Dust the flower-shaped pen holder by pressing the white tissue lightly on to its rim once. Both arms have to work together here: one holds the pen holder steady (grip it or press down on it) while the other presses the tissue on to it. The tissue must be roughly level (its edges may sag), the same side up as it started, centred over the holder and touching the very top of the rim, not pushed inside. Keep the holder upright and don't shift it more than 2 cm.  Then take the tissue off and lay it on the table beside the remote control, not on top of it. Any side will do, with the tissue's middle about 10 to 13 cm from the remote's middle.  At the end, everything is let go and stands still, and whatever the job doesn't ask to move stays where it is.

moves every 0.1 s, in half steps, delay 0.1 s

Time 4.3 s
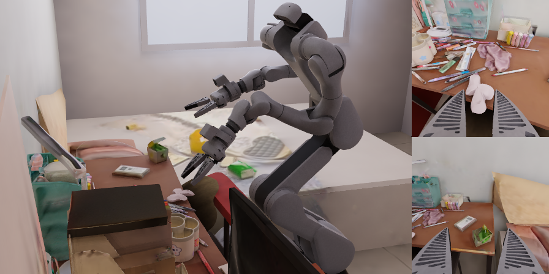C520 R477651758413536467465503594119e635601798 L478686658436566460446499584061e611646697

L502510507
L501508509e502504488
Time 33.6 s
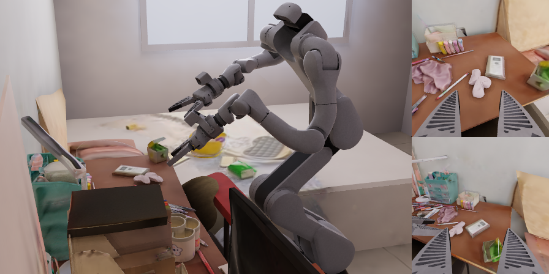C520 R464649745424540449444501583119e591607846 L460678689426566507509499600088e589641643

hold
hold
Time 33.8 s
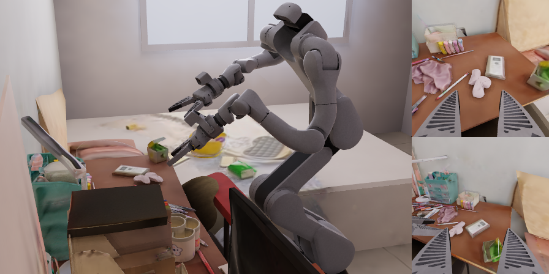C520 R464649745424540449444501583119e591607846 L460678689426566507509499600088e589641643

hold
hold
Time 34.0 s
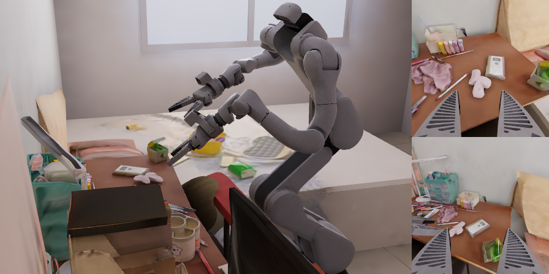C520 R464649745424540449444501583119e591607846 L460678689426566507509499600088e589641643

hold
hold
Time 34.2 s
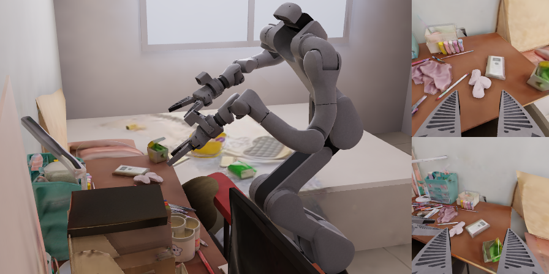C520 R464649745424540449444501583119e591607846 L460678689425566507509499600088e589641643

hold
hold
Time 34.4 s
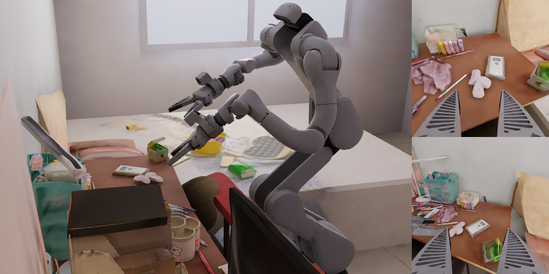C520 R464649745424540449444501583119e591607846 L460678689426566507509499600088e589641643

hold
hold
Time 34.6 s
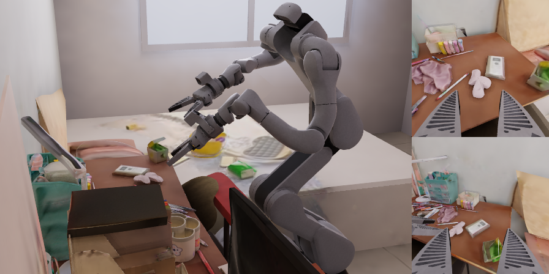C520 R464649745424540449444501583119e591607846 L460678689426566507509499600088e589641643

done
